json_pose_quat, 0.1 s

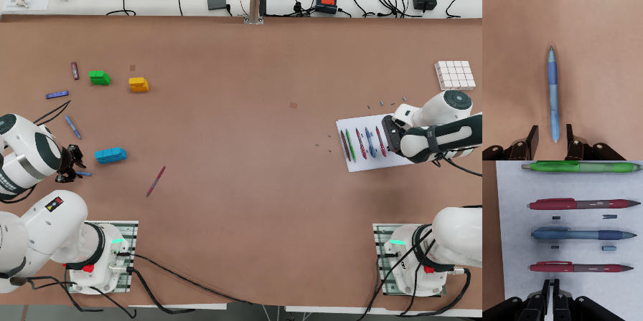R 354 -515 27, 0 0 -100, 99 13 0, 8. L 254 634 38, -5 -3 -100, 99 -15 -4, 36. Camera -38 56 1038, 32 0 -95, 0 -100 0
{"right": {"position": [0.354, -0.515, 0.027], "rotation": [0.001, -0.659, -0.752, 0.002], "gripper": 0.008}, "left": {"position": [0.254, 0.634, 0.038], "rotation": [0.005, -0.758, -0.652, 0.028], "gripper": 0.036}}

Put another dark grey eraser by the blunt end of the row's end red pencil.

{"right": {"position": [0.358, -0.513, 0.025], "rotation": [-0.001, -0.659, -0.752, 0.001], "gripper": 0.000}, "left": {"position": [0.253, 0.634, 0.037], "rotation": [0.006, -0.758, -0.651, 0.029]}}
